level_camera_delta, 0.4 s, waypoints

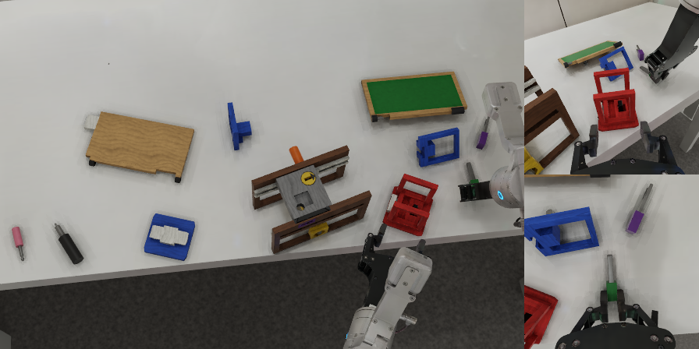R 327 1041 408, -2 95 32, 99 -1 11, 11. L 198 1016 319, 35 33 88, 92 5 -38, 51. Camera 1060, 0 92 39, 100 0 0

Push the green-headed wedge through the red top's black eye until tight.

R498442476498455500489 L497464505527521536469
